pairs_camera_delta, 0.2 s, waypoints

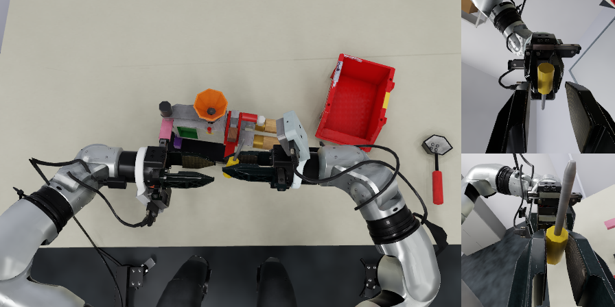R -1 17 609, -100 -4 0, 3 -71 71, 15. L -35 26 621, 100 5 0, 4 -70 71, 29. Camera 823, 0 -26 -97

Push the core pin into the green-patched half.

R: position x=+0 y=+0 z=-1 rotation rx=+0.3 ry=+0.6 rz=-0.3 grip=-15 | L: position x=+14 y=+0 z=-1 rotation rx=+0.7 ry=+0.5 rz=-0.5 grip=-1
